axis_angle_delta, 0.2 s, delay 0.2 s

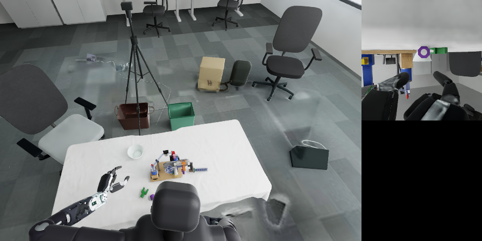R 213 101 56, 88 39 -28, -40 92 2, 42, tips 17 10 127, 21 80 147, 6 38 86, -11 34 83, -29 33 81. L 346 270 245, 72 -58 -39, 69 54 48, 55, tips -35 -3 127, -37 80 145, -11 34 84, 6 36 82, 22 39 80. Camera -67 -34 1186, 63 -3 -78, -5 -100 0

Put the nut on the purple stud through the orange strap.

right position: -0.2 0.6 -0.2; rotation: -0.79 -0.61 0.00 1.4; gripper: 4.9; thumb: 0.0 0.0 0.0; index: 0.0 0.0 0.0
left position: 0.0 0.0 0.0; rotation: -0.53 0.73 0.42 0.1; gripper: 5.9; index: 0.0 0.0 0.0
